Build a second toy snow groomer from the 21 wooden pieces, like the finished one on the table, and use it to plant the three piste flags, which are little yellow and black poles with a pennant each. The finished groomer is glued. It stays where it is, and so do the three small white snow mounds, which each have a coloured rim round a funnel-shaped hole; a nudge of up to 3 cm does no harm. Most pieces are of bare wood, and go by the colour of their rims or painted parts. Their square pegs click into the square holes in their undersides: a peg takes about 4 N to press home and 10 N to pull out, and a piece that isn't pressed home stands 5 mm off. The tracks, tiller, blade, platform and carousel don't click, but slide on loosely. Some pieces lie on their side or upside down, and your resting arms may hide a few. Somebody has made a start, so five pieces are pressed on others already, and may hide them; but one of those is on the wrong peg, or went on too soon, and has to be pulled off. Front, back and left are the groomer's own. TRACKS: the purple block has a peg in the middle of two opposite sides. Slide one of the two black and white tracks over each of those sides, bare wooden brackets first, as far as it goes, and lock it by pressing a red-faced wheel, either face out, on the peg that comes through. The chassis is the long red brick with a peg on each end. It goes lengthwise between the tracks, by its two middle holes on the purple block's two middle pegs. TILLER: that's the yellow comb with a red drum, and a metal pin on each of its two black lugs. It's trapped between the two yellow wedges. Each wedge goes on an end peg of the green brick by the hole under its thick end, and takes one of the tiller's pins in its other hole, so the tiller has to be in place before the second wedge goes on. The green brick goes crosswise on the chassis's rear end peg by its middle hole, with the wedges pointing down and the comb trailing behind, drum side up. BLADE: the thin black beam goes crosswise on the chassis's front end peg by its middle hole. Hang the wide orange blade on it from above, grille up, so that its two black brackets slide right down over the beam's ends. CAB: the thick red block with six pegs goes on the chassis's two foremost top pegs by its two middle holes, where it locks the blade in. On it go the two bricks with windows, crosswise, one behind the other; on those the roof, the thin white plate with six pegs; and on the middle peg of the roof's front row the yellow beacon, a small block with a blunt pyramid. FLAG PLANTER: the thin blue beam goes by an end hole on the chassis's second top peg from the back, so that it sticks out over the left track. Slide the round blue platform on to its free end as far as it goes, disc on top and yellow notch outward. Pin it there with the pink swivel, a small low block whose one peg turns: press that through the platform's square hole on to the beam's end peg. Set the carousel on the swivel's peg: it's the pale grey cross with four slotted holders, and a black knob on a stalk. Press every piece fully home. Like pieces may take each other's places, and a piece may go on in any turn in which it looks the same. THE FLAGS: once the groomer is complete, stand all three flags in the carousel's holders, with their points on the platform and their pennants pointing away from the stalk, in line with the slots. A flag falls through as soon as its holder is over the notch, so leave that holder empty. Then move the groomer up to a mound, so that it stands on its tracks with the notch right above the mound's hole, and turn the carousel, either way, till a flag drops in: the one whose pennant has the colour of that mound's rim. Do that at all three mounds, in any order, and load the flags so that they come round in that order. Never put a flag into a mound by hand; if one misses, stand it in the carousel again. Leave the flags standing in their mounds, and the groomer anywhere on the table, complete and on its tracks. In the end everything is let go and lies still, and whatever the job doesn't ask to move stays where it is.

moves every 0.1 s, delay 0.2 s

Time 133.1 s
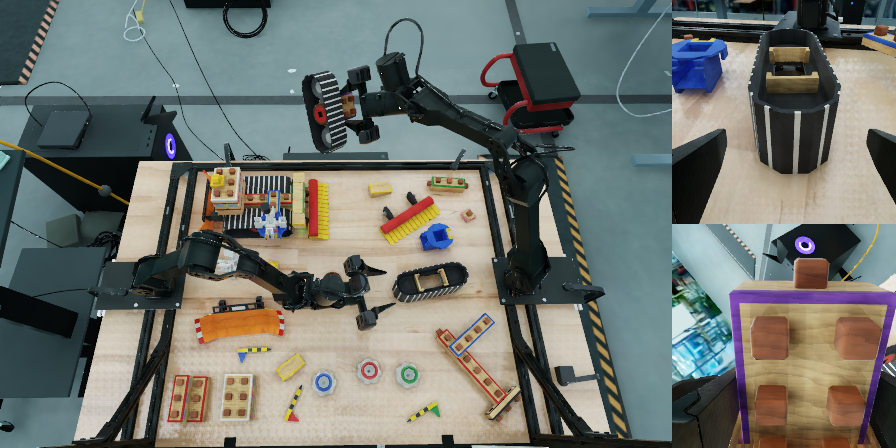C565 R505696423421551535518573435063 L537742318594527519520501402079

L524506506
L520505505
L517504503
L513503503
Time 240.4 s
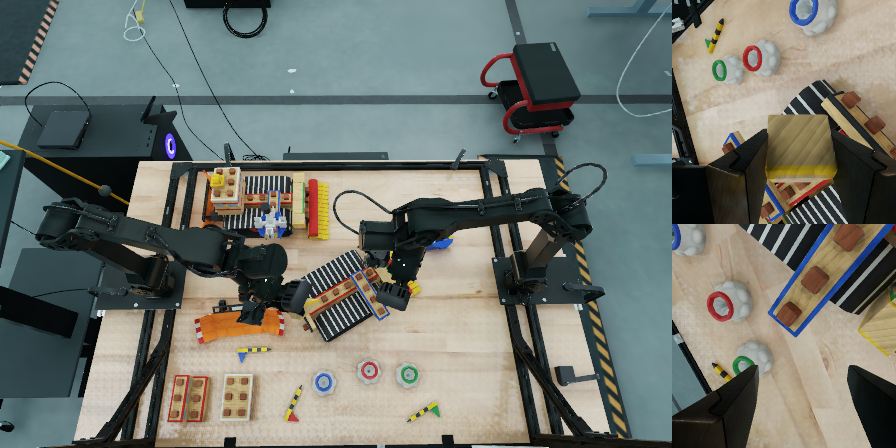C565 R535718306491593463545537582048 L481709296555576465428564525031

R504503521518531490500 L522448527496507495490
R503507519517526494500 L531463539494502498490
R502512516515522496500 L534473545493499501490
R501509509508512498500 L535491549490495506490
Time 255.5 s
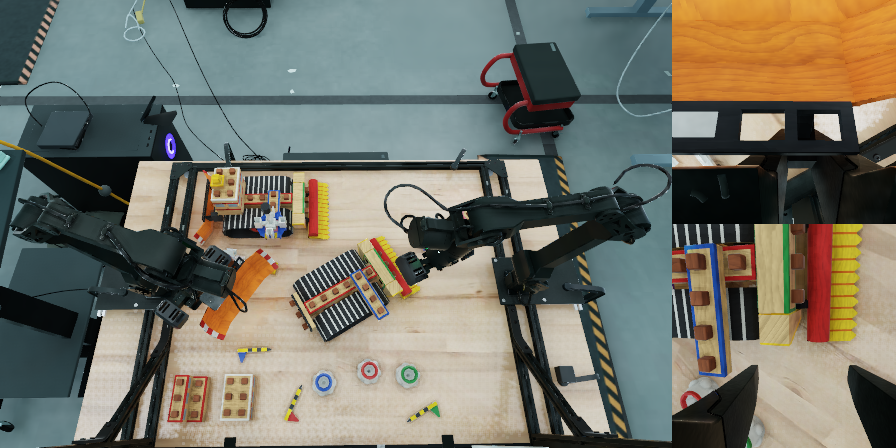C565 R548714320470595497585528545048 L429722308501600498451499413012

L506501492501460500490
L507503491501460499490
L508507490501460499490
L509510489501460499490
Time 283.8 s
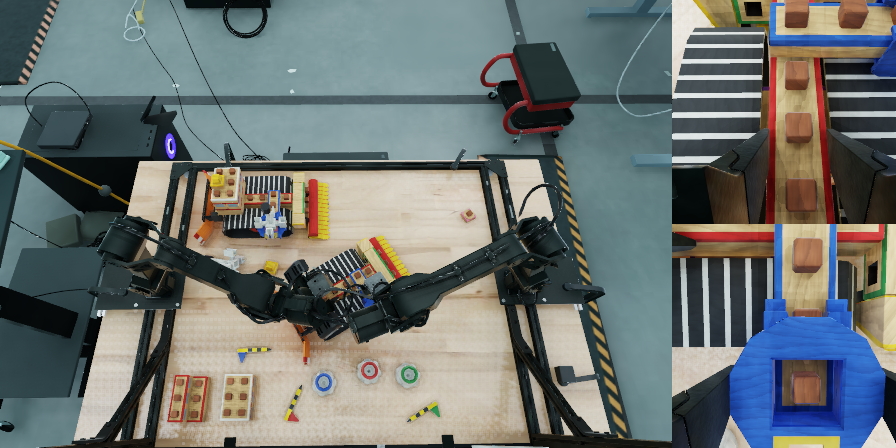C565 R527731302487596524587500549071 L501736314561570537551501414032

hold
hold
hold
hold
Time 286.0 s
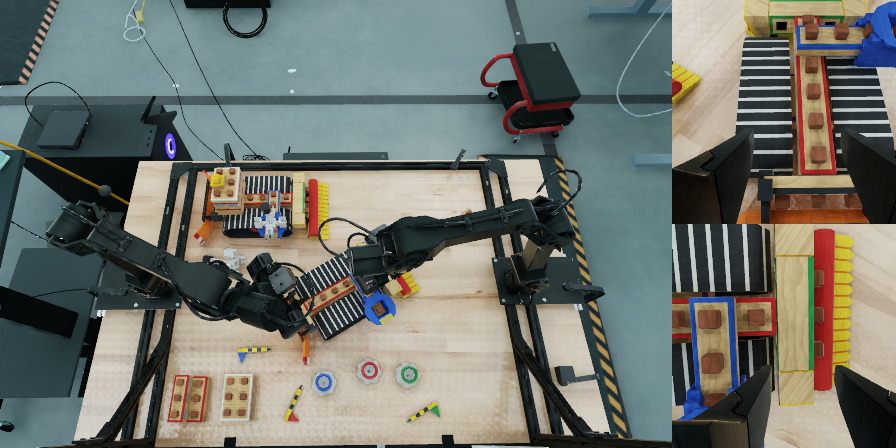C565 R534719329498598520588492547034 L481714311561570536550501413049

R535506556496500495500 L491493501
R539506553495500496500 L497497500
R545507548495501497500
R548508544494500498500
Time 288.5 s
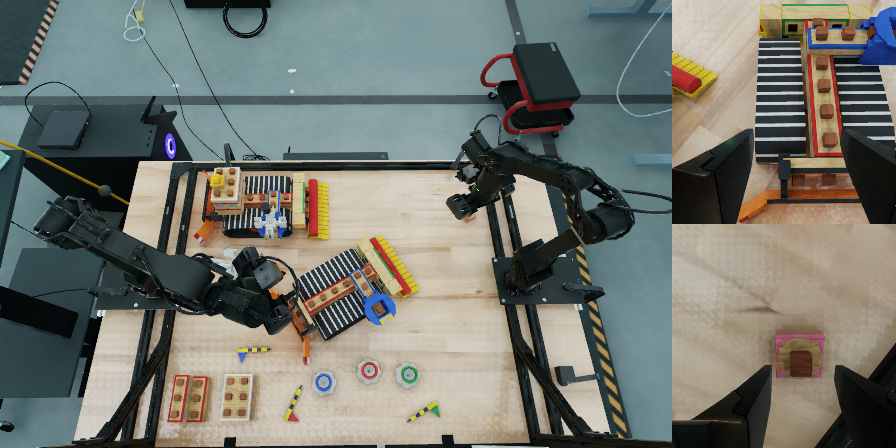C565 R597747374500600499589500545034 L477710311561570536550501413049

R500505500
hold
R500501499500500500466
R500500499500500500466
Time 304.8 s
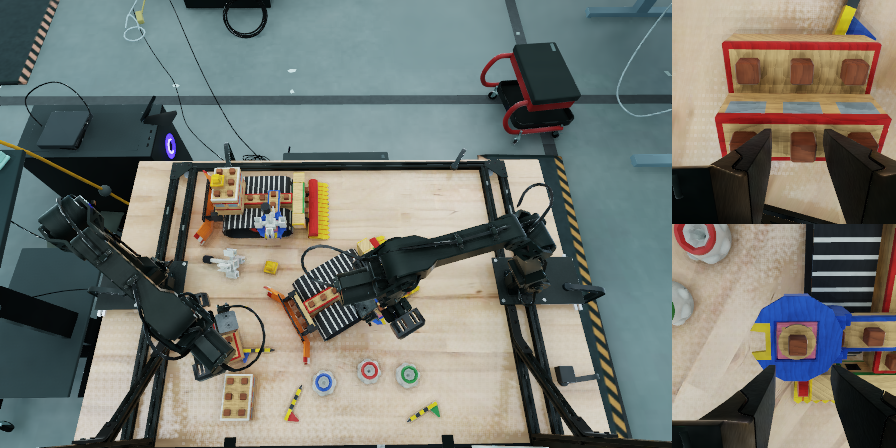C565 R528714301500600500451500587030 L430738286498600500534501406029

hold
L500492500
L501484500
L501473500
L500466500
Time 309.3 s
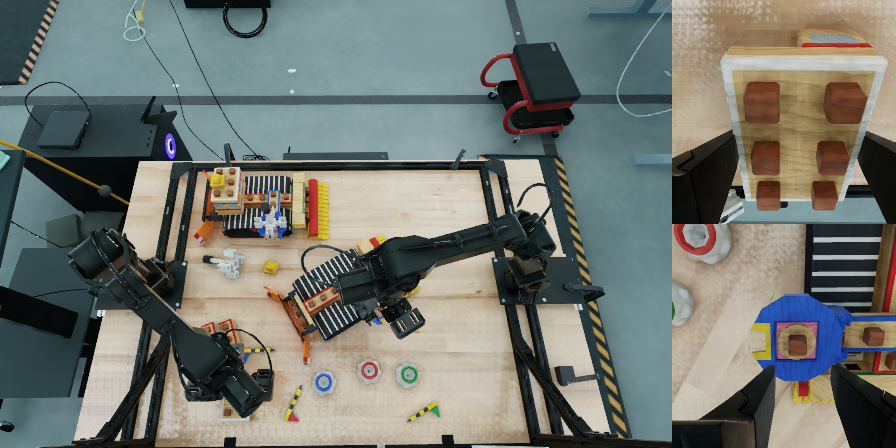C565 R528714301500600500451500587030 L447745256500597474600500499063

L500500500500500500460
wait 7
L500492500
L500485500
L500474503
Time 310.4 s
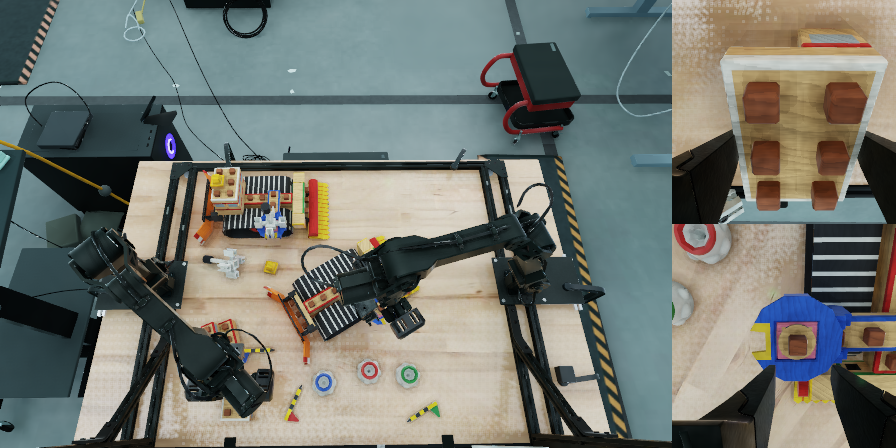C565 R528714301500600500451500587030 L447745256500597474600500499063

L499467507500498500490
L495461520500494499490
L492459533500490500490
L485469548500485500490
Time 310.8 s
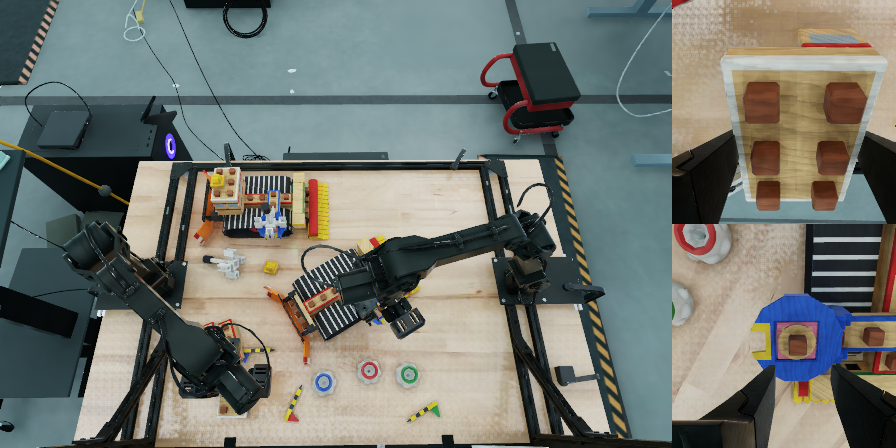C565 R528714301500600500451500587030 L446734259500597474600500501063

L480479556500482501490
L480500550500482500490
L482516540500484500490
L488525524500490500490
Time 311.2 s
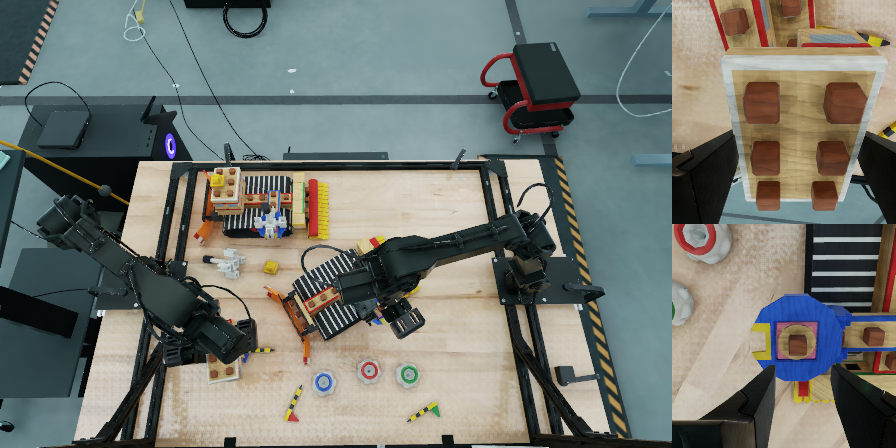C565 R528714301500600500451500587030 L439724280506597476597501524063

L494524513499495500490
L498514504
L500504501
hold
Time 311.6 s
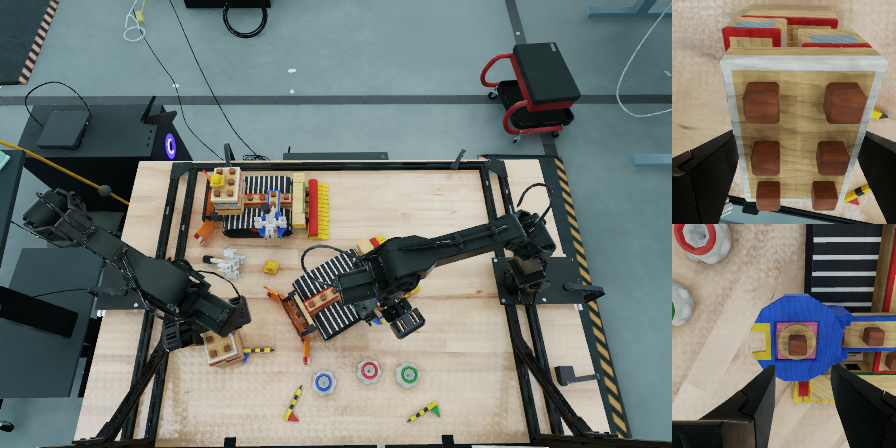C565 R528714301500600500451500587030 L436733287508597476594501534063

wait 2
L497499495500501500490
L493500491500503500490
L494500493
L498501498
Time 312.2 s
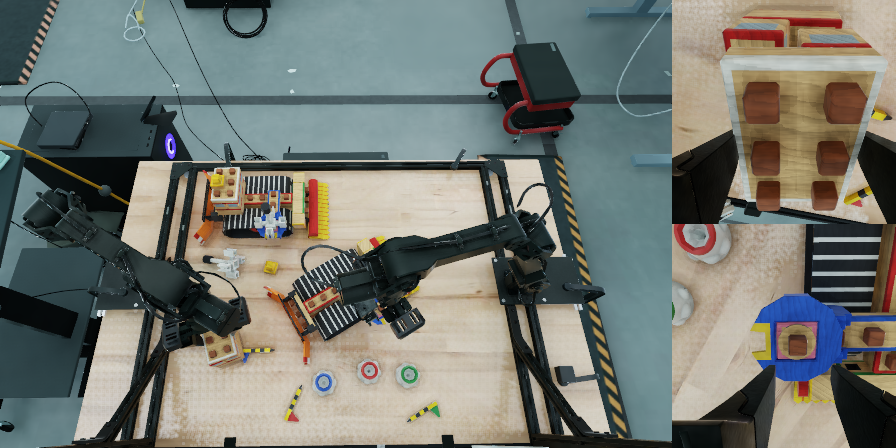C565 R528714301500600500451500587030 L435732286508597476595501532063

hold
hold
hold
hold
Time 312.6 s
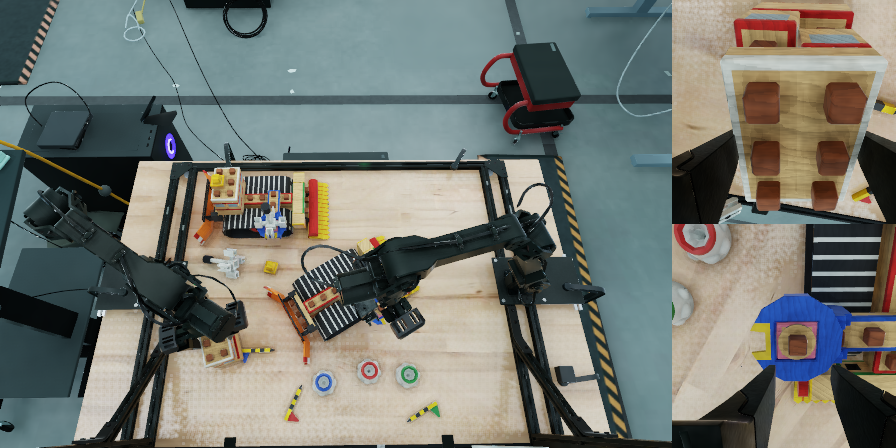C565 R528714301500600500451500587030 L434732284508597475595500531063

L499501501501501500490
L498503501501502499490
L498502500
hold
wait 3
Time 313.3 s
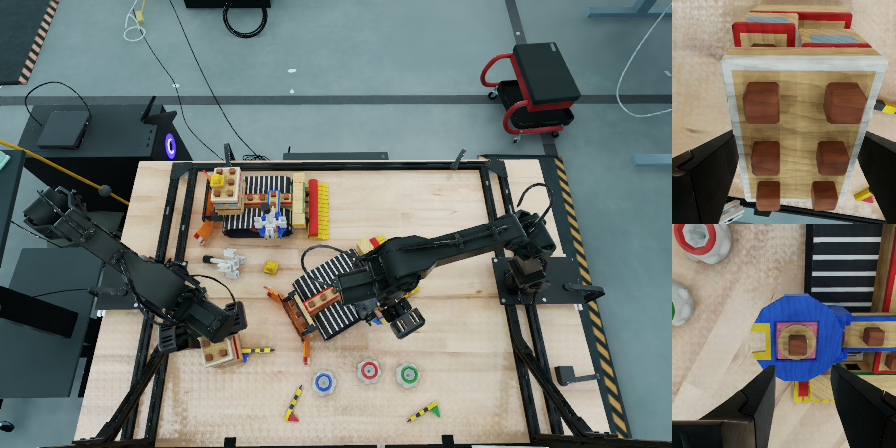C565 R528714301500600500451500587030 L434733284509597476596499530063

hold
L499501500500501501490
L499501500499502502490
hold
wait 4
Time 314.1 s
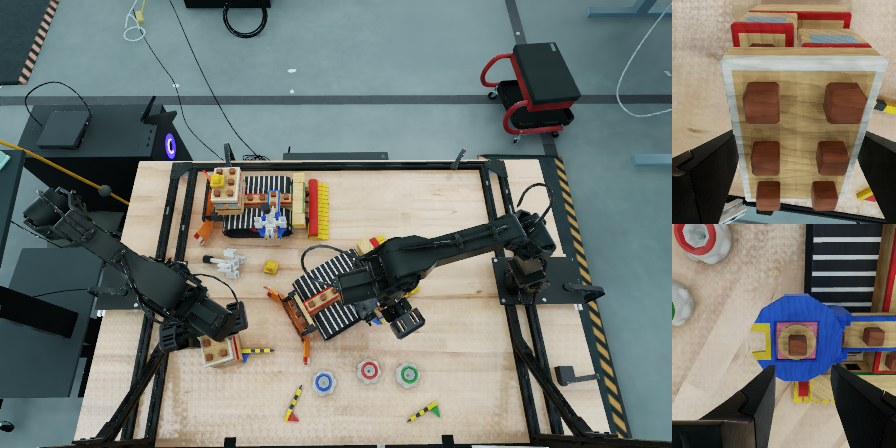C565 R528714301500600500451500587030 L434733284508596475596500528063

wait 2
L498503500
L497504501
L497506501
L497507501
L498509500
L497512500
L500500500500500500490
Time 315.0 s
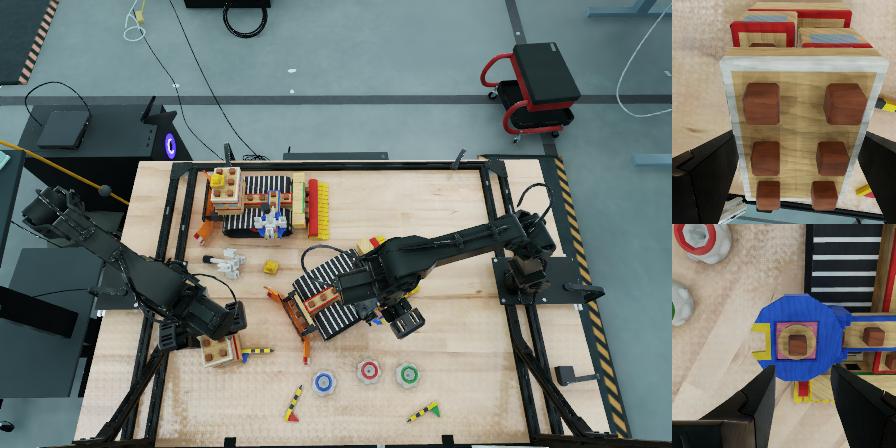C565 R528714301500600500451500587030 L434733284510596473596498528063

L500500500500500500490
L502499500
L503497499
L502496499
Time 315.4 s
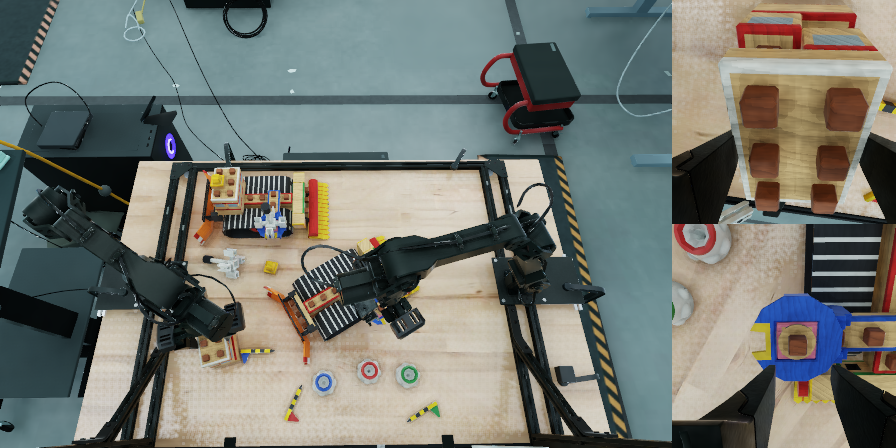C565 R528714301500600500451500587030 L434734284509596474596499527063

hold
L501498499
L501499499
L502499499
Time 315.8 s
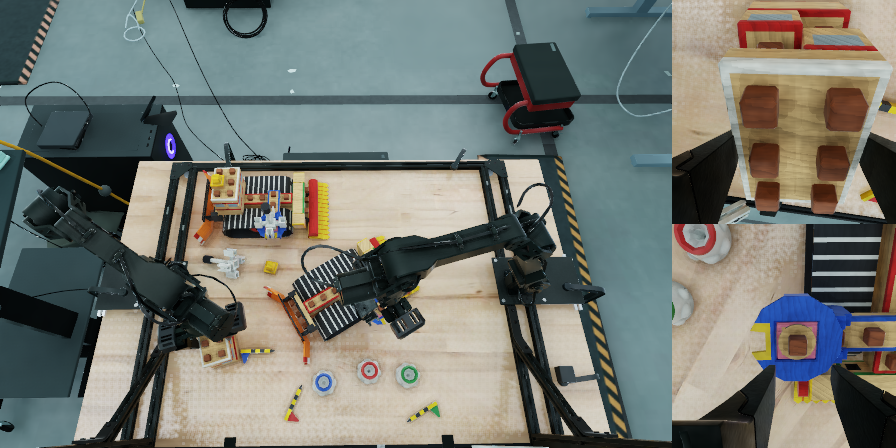C565 R528714301500600500451500587030 L434733284508596474596499527063

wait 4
L498500501501500501490
L497500502
L499499501
hold
hold
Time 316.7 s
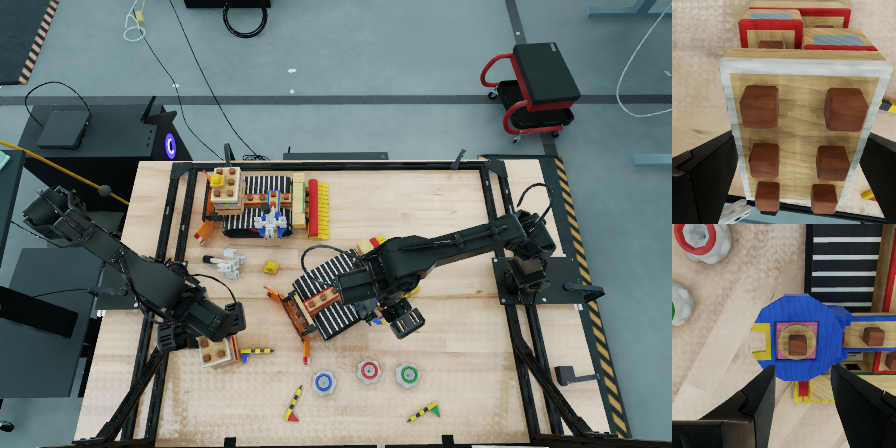C565 R528714301500600500451500587030 L433733284507596474596500527063

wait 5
L499502503498501503490
L500504506496501505490
L500503504497501504490
hold
hold
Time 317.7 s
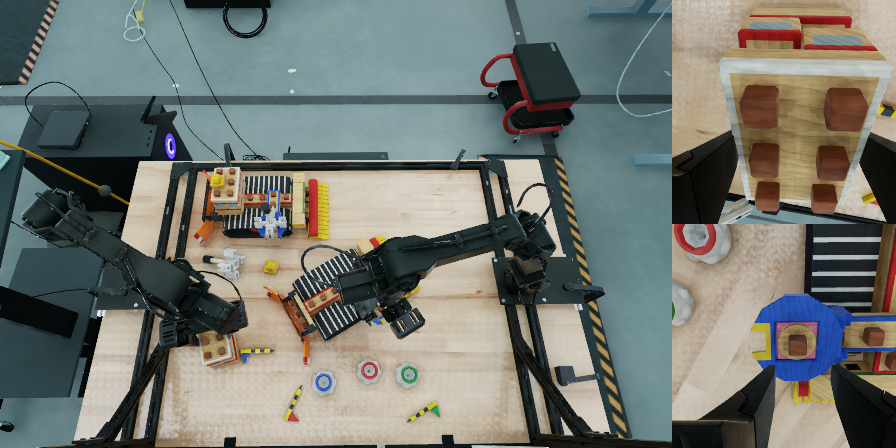C565 R528714301500600500451500587030 L433734286503596471596505526063

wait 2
L499502501
L499504501
L499505501
L500505500
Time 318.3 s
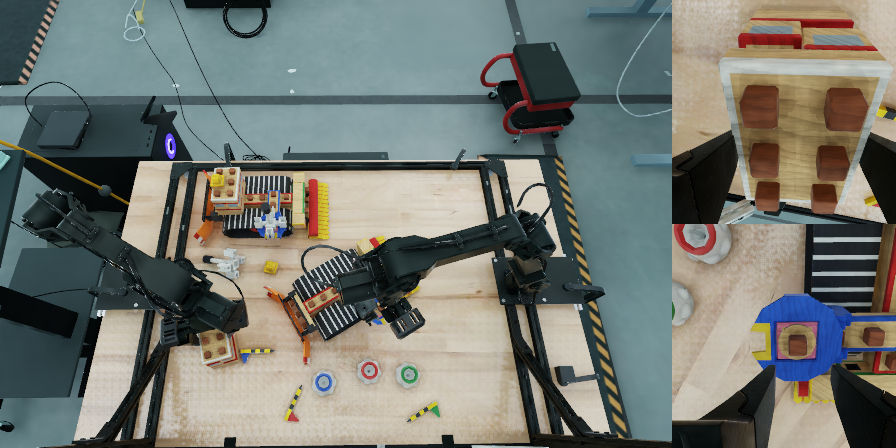C565 R528714301500600500451500587030 L433735286503596471596506527063

L499507501
L498510501
L497511502501500501490
L495513505503500503490
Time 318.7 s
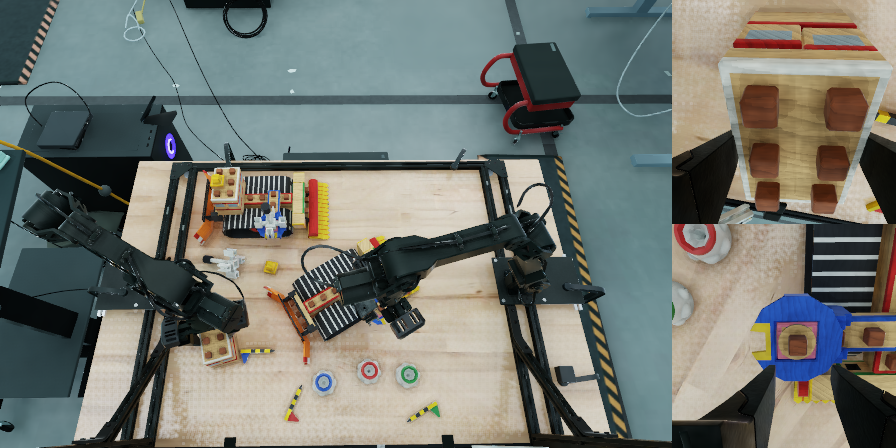C565 R528714301500600500451500587030 L433736286503595470596505527063

L494513505503500503490
L493515506504500504490
L492517507504500504490
L500500500500500500490
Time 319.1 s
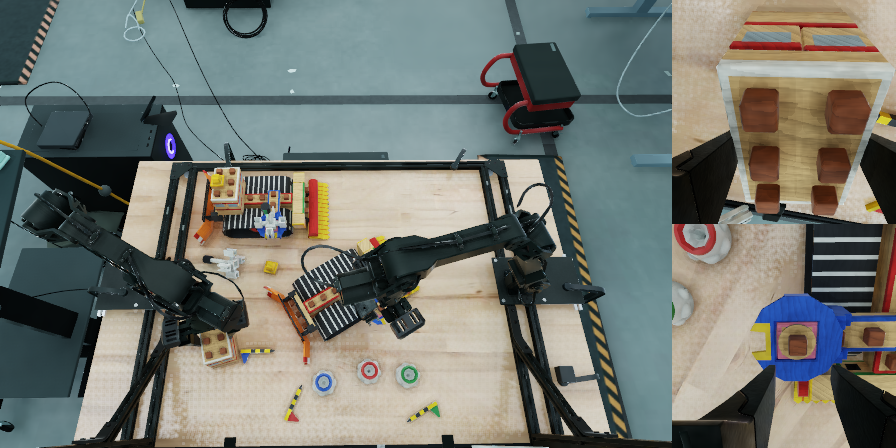C565 R528714301500600500451500587030 L433738286504595470596504527064

L500500500
L498502501
L503493497
L503495498
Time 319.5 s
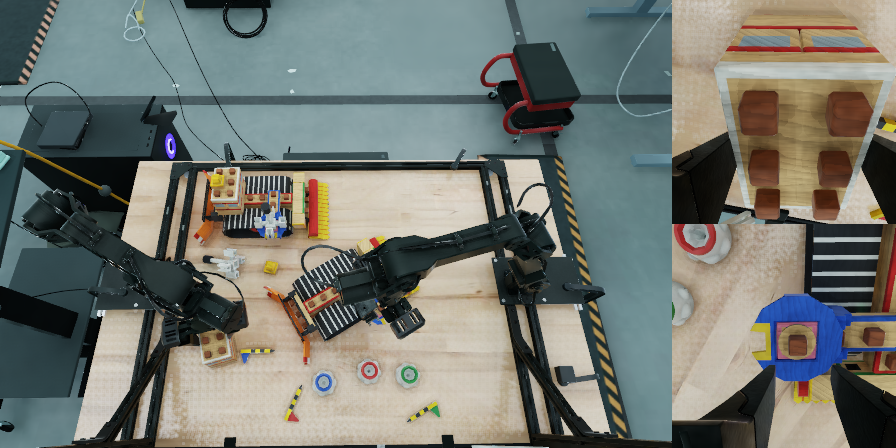C565 R528714301500600500451500587030 L432738286502596471596506527063

L502498499
hold
hold
hold
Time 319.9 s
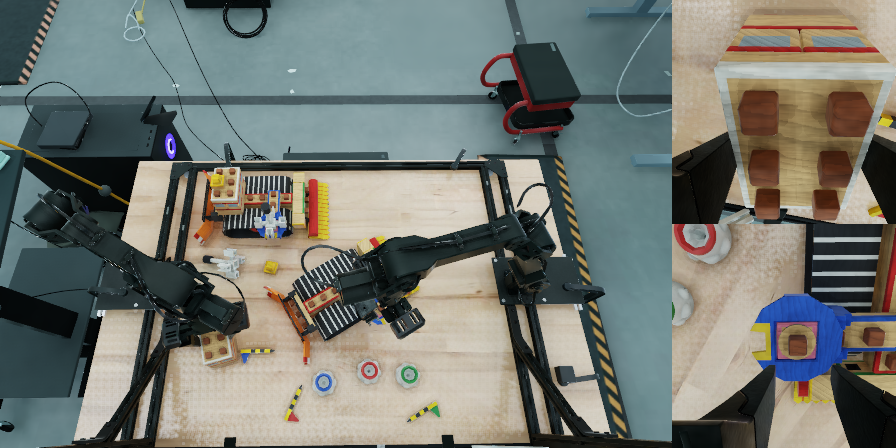C565 R528714301500600500451500587030 L433737286502596472596506527063

hold
hold
L500501501
L500503500
L500502500500500501517
L500501500500500501517
L500500500500500500515
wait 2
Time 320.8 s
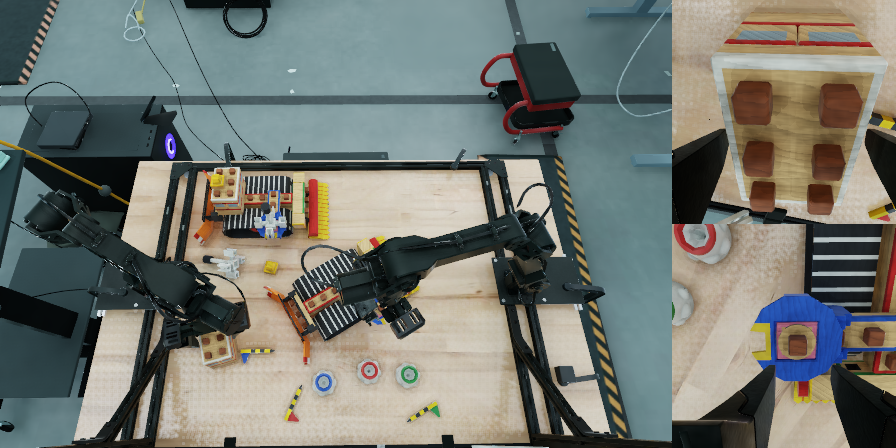C565 R528714301500600500451500587030 L433738286502596472596506527079

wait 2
L500492503
L500485504
L500474507
L499468510
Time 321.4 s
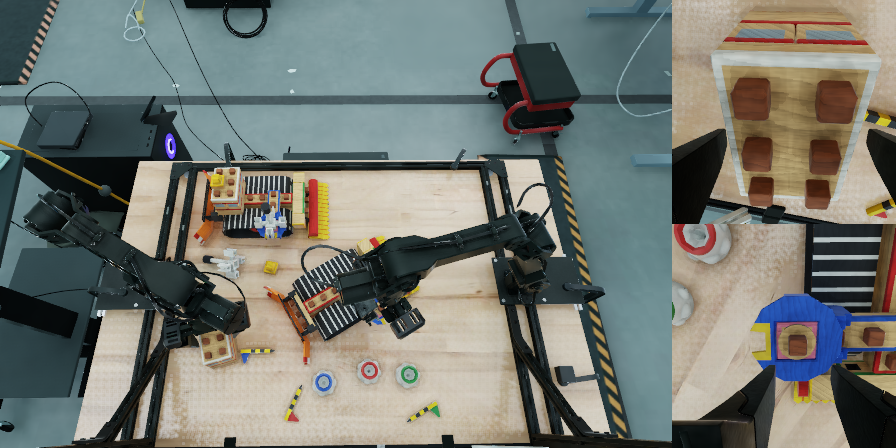C565 R528714301500600500451500587030 L433736286502596472596506527079

L499478506
L499493502
hold
hold
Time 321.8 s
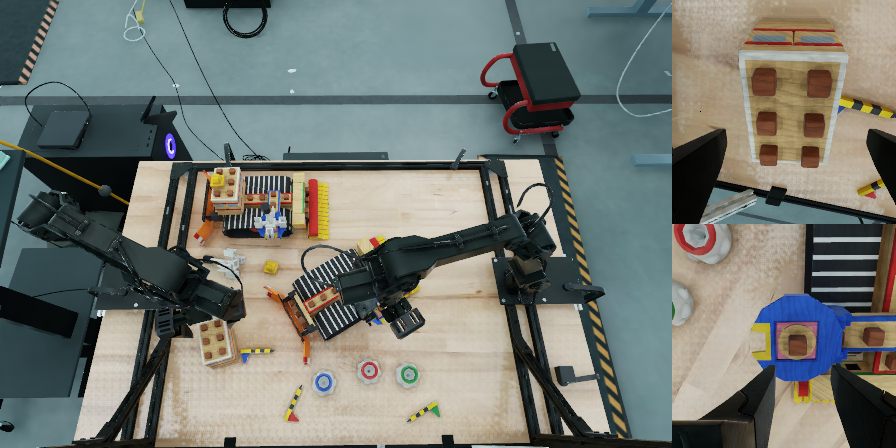C565 R528714301500600500451500587030 L433727289502596472596506527079

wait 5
L499506498511500502500
L498512495521500504500
L499516495522500502500
L501517496517500500500
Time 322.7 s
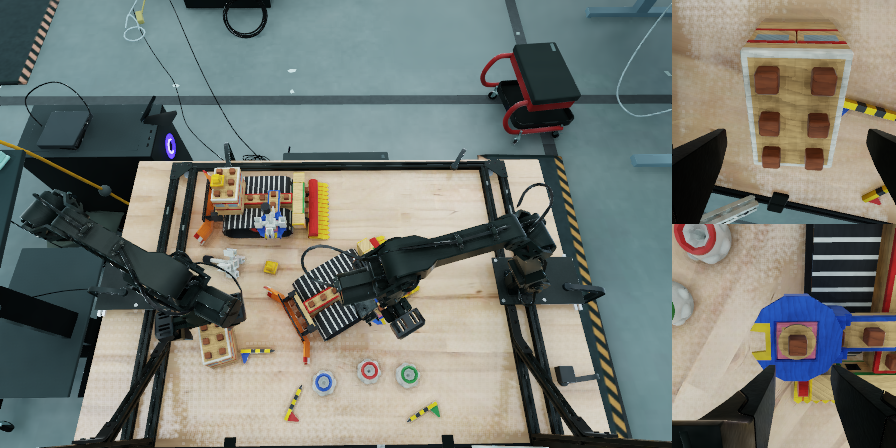C565 R528714301500600500451500587030 L432729288500598480596506527079

L500511497509500500500
L501503499
hold
hold
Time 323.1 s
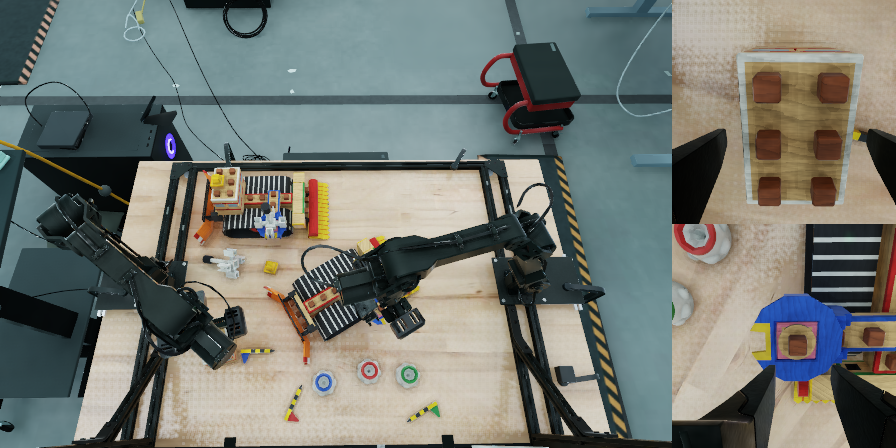C565 R528714301500600500451500587030 L432734287499600501596501528079

hold
hold
L500511499
L500523499
L500528500
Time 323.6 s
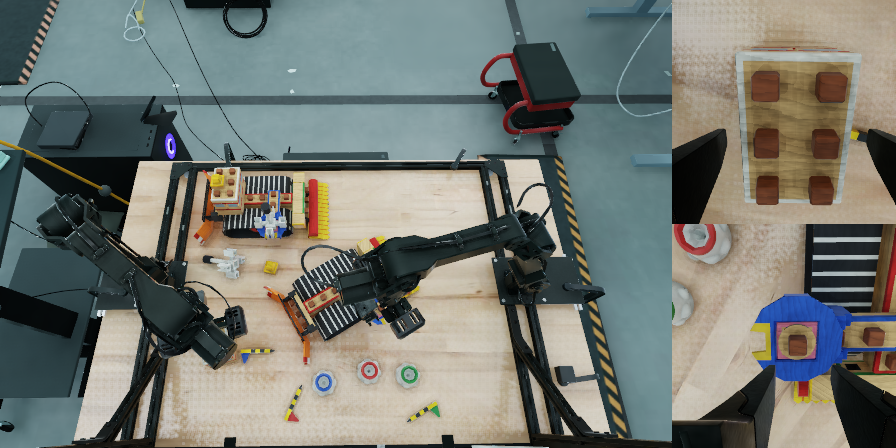C565 R528714301500600500451500587030 L432735287499600501596501528079

L500527500500500499500
L500523500
L500520500
L500514500
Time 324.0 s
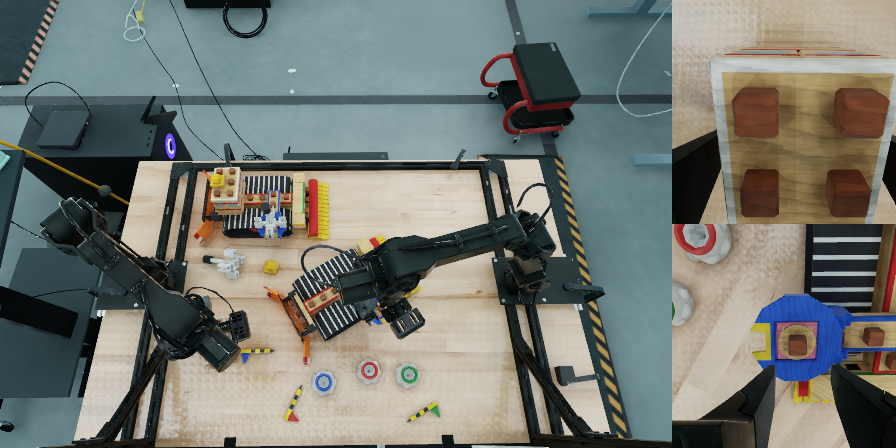C565 R528714301500600500451500587030 L432746286500600500596500527079

L500510500
L500505500
hold
L500500501500500500460
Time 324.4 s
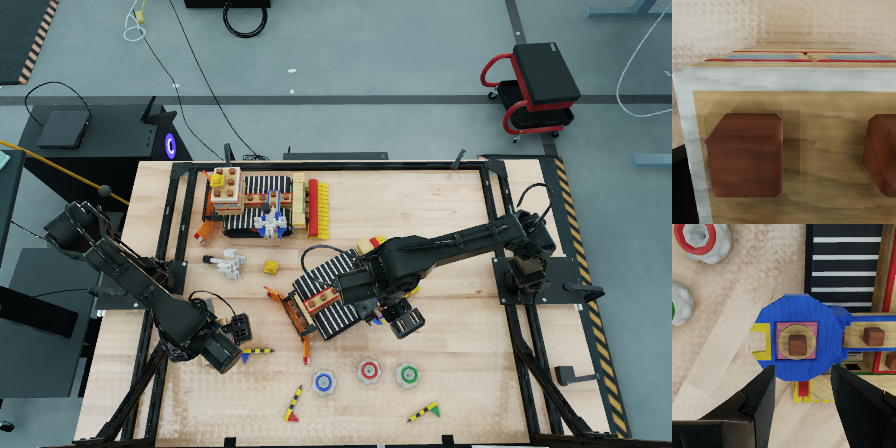C565 R528714301500600500451500587030 L432750287500600500596500527079

L500500501500500500460
L500500501500500500460
L500500500500500500460
L500500501500500500460
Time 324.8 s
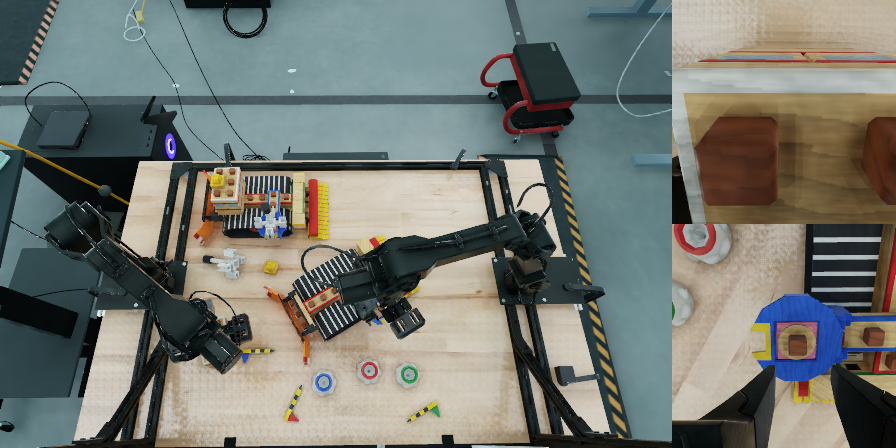C565 R528714301500600500451500587030 L432750287500600500596500527063

L500500500500500500460
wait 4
R504489492499497504500 L500493500
R508477486497494507500 L500487500
R523478477494486512500 L503478499
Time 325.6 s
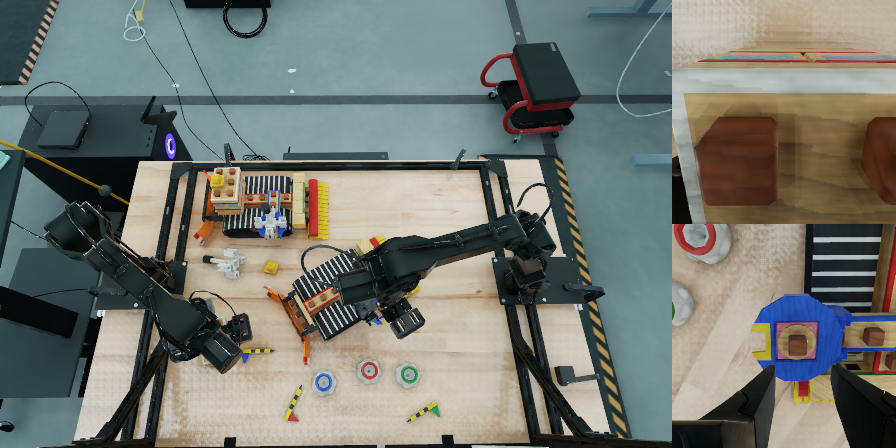C565 R528714301500600500451500587030 L432750287500600500596500528063

R537484471493480514500 L506473499
R545492468493479514500 L520470498500498500490
R545494468492480513500 L532470498500496500490
R540494473494486508500 L545471500500495500490
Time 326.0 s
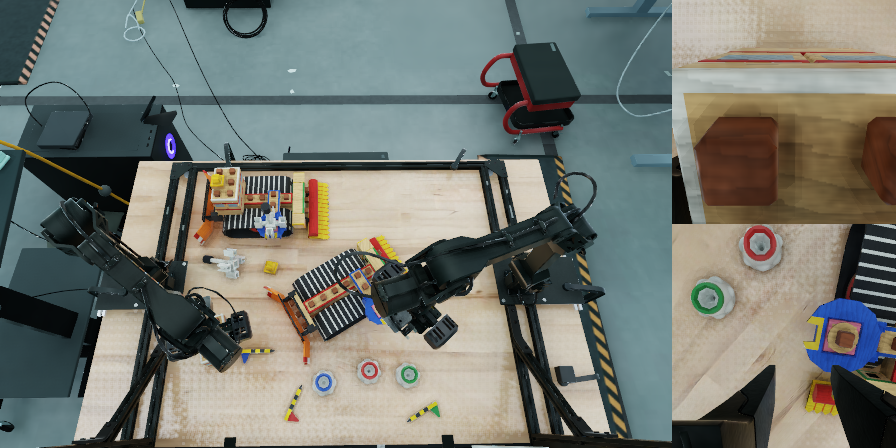C565 R541706290482598489432496573030 L435739286499600501596501529063

R532492476497492505500 L551473503500494499490
R524492482499497502500 L554476508500494499490
R519493486 L554478512500494500490
R510496493 L554481518500493500490
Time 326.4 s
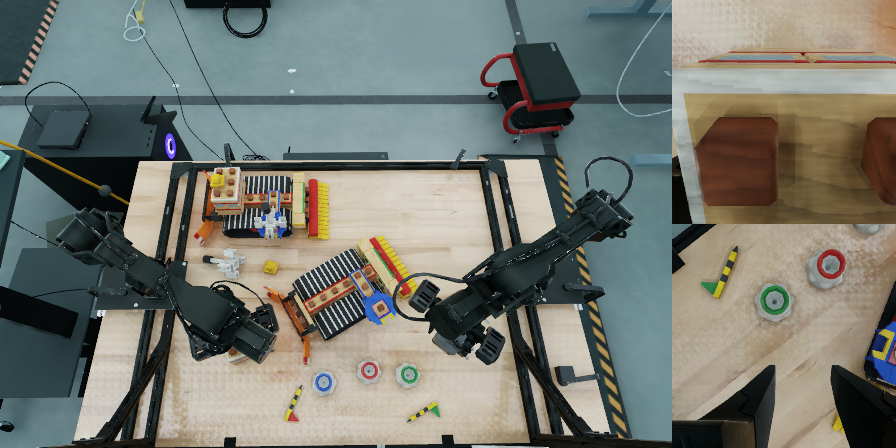C565 R554703280476595481423493563030 L452730286500600500594500535063

R503498498 L553484523499494500490
L550488529499494500490
L548489532500494499490
L539495530500494500490
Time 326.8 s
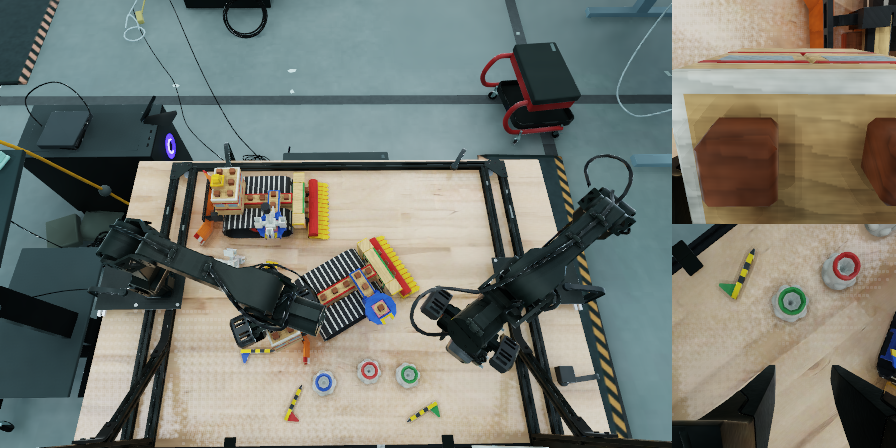C565 R557702278476595481423494564030 L474723294500600500590500543063

L531498528500496500490
L521505521500497500490
L515510516
L507508507
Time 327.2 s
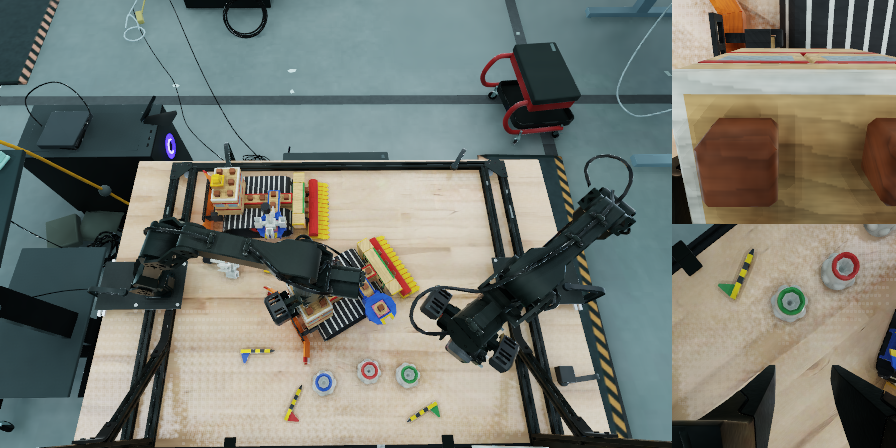C565 R557702278476595481423494564030 L489723307499600500587501550063

L502502501
hold
hold
hold
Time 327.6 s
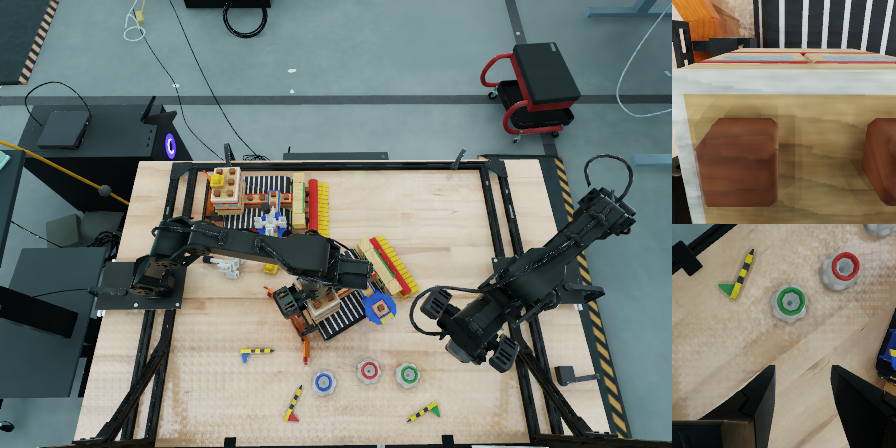C565 R557702278476595481423494564030 L491725308499600500586501550063

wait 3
L500502500500499500490
L499505499
L499506499
L500505500
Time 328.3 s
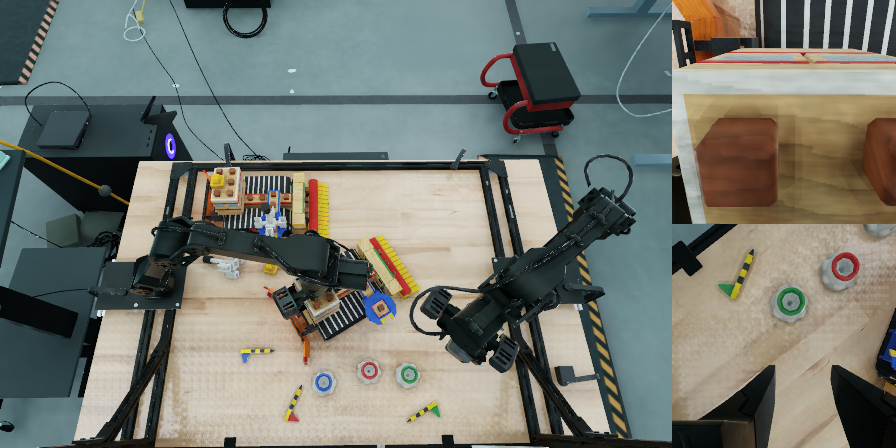C565 R557702278476595481423494564030 L491726308499600500586501551063

L500505500
L500506500
L499508500500499501490
L499511500
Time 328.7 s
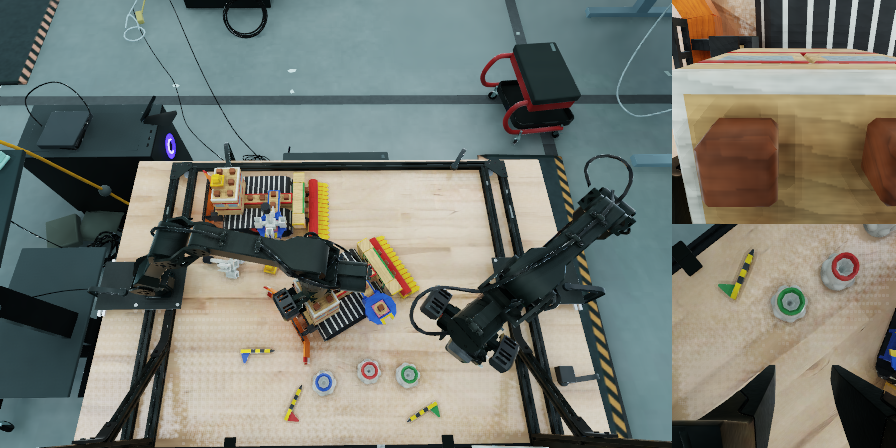C565 R557702278476595481423494564030 L491727308500600500586500551063

L498514500500500503490
L496516501501500504490
L496519501501500505490
L500500500500500500490
